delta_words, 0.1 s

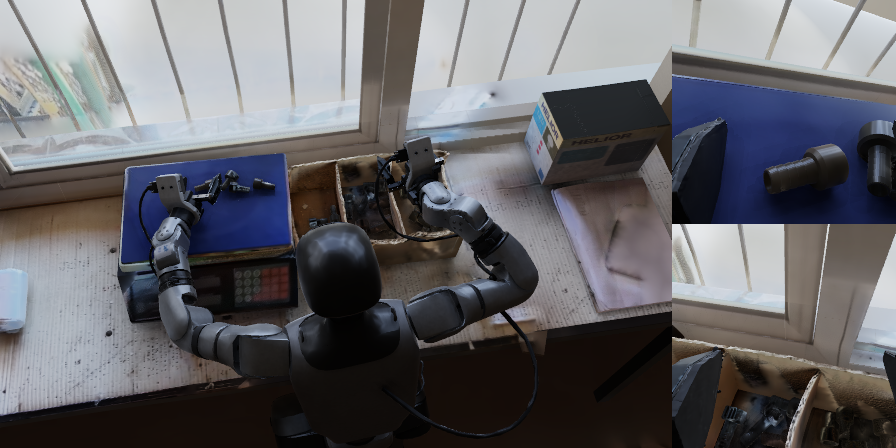R 128 1082 786, -35 31 89, 93 2 36, 80. L -280 1175 789, 21 18 96, 92 -36 -13, 80. Camera 1319, 0 86 50, 100 0 0

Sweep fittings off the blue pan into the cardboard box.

R right 0 tipaway 0 open 1 L right 15 down 6 away 2 cw 2 tipleft 1
